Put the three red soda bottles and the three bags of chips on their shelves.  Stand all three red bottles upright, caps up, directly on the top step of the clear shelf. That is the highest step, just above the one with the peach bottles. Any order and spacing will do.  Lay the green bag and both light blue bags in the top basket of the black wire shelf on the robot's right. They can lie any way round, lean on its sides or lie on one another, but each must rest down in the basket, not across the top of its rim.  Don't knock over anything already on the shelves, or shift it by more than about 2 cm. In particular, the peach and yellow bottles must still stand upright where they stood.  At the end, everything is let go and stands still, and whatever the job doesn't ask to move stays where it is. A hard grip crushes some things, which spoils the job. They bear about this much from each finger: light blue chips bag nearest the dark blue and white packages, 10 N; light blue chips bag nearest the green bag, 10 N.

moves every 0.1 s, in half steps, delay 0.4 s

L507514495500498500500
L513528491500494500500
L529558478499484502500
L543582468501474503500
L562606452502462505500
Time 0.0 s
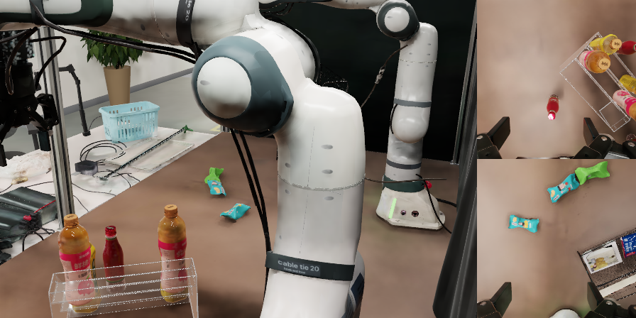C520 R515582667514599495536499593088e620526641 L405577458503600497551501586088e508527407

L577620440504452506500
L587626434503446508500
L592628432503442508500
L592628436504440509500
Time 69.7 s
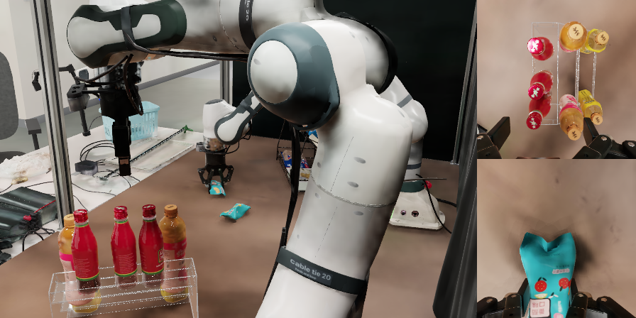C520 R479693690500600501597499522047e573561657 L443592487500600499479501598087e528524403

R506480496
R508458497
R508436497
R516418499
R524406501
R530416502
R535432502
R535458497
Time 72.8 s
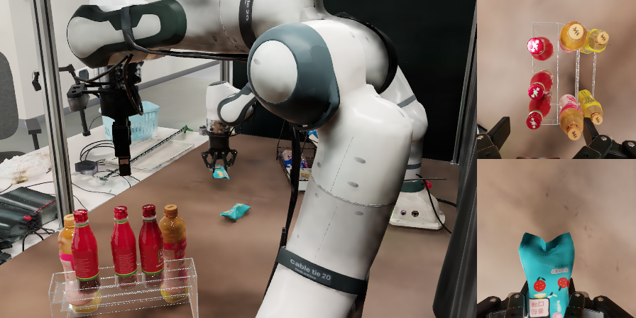C520 R484676692501600500598499522042e582551655 L443592487500600499479501598087e528524403

R624354555504506488500
R627360559504506487500
R625366562507506486500
R623368563508506484500
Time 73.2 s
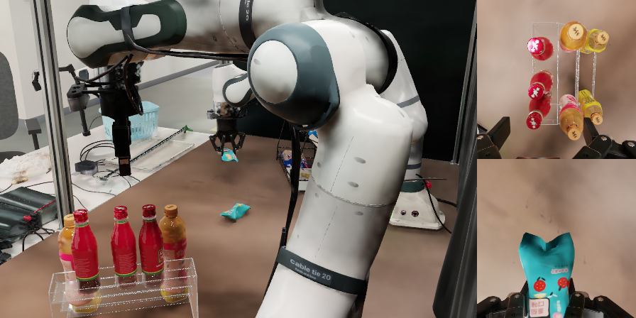C520 R494659697505600499598495519042e591542654 L443592487500600499479501598087e528524403

R622370565508506484500
R619370566510506485500
R617368569510506485500
R616366573510506485500
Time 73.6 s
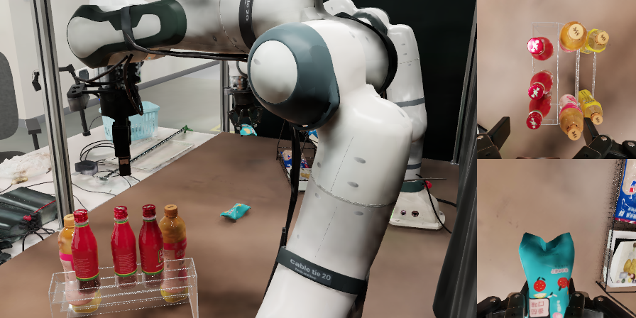C520 R512637705512599498598489515042e605533652 L443592487500600499479501598087e528524403

R614364577510506485500
R617366580512506486500
R617368583511506487500
R623378581510504489500
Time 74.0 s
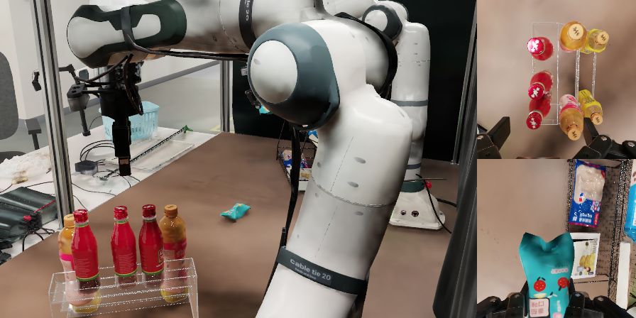C520 R531618712519598498598481512042e617528650 L443592487500600499479501598087e528524403

R630386580511504492500
R625414571510502494500
R619436561509502496500
R599466547509500496500
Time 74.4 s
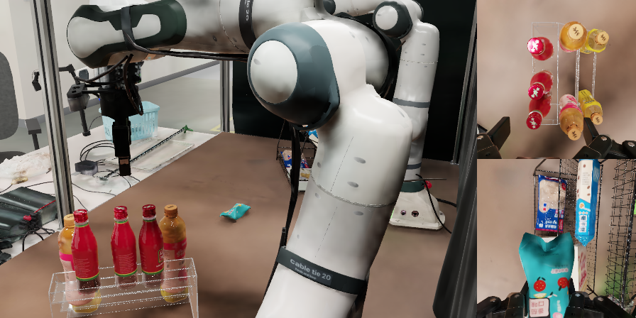C520 R550599721525597498597476509042e626526648 L443592487500600499479501598087e528524403

R584490537509500496500
R563506527509500496500
R546514520509500496500
R526510520511500496500
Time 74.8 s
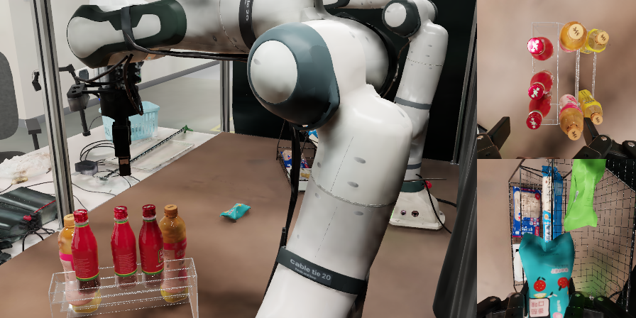C520 R569586729526597498596475507042e634525646 L443592487500600499479501598087e528524403

R513504520511498496500
R506498523511498496500
R504494524511498496500
R501492525513500497500
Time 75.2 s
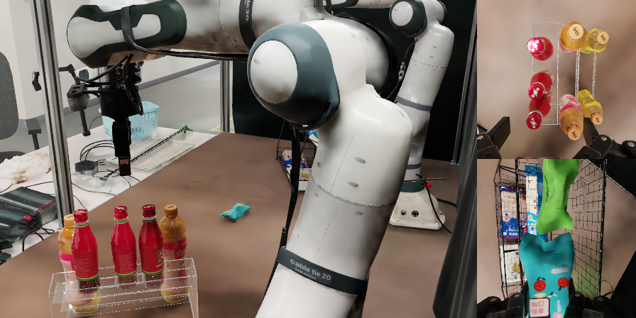C520 R579587731526596497596474507042e639525644 L443592487500600499479501598087e528524403

R501492525513500497500
R501492525513500497500
R502492523511500496500
R502492523510500498500
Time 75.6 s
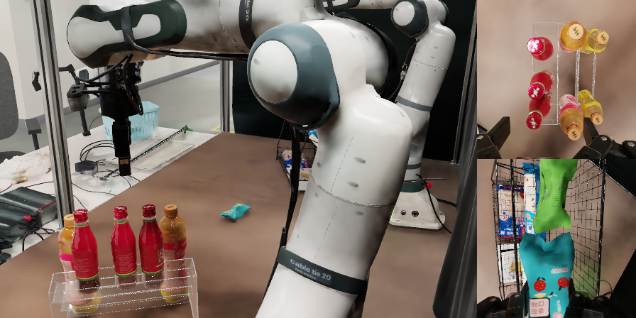C520 R580588730527596497596474508042e640525644 L443592487500600499479501598087e528524403

R502492523510500498500
R502492523510500498500
R502492523510500498500
R502492523510500498500
R501494521510500498500
R500494513507500499500
R500496509
R500498504
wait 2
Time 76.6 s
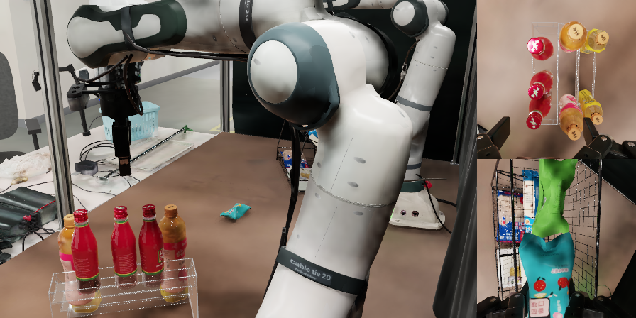C520 R580587733527596500596473507042e640525643 L443592487500600499479501598087e528524403

R501510503
R503520504
R508538502
R513552502
R515556501
R516552499
R515540496
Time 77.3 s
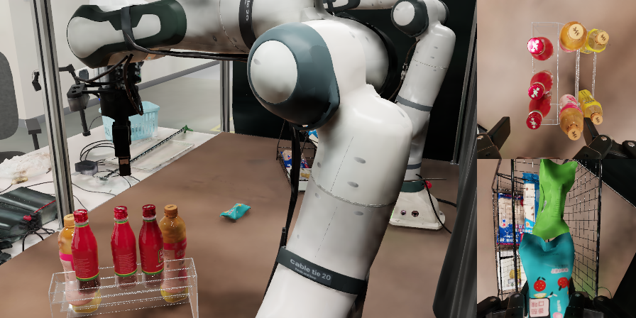C520 R580588734527596501596473507042e640525643 L443592487500600499479501598087e528524403

R511528496
R508516497
R505506498
R504502497
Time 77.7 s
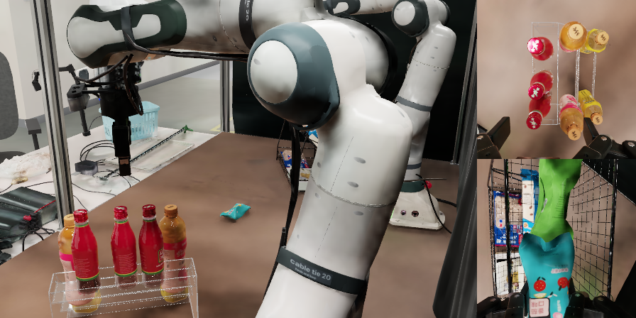C520 R581596734528596501596472508042e641525643 L443592487500600499479501598087e528524403

hold
hold
hold
hold
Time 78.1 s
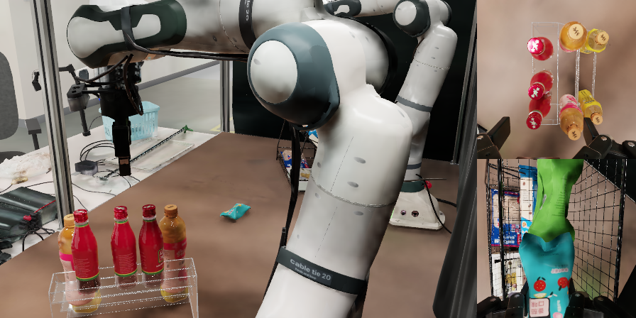C520 R582598734527596501596473509042e642525643 L443592487500600499479501598087e528524403

hold
hold
hold
hold
hold
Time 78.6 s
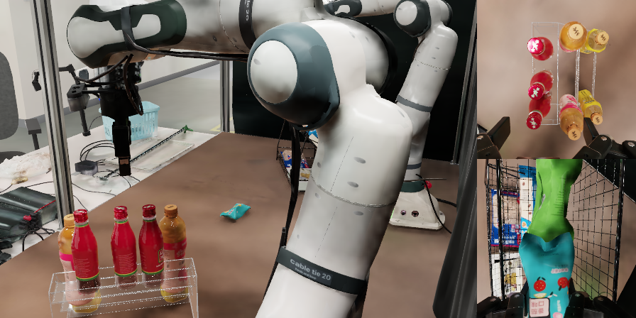C520 R583598734527596501596473508042e642525643 L443592487500600499479501598087e528524403

hold
hold
R497498501501498498507
R497498501501498498507
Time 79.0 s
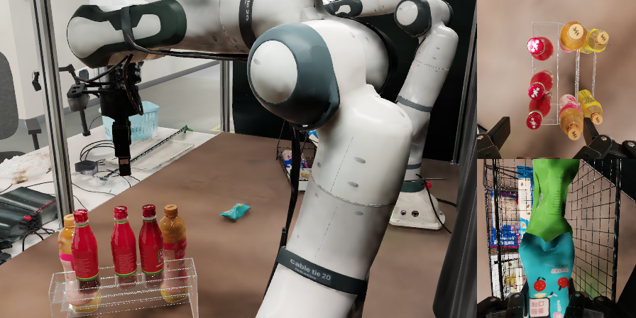C520 R583599734527596502596473507042e643525642 L443592487500600499479501598087e528524403

R498498499500498500507
R496498498
R492482498
R487468498
R475440492
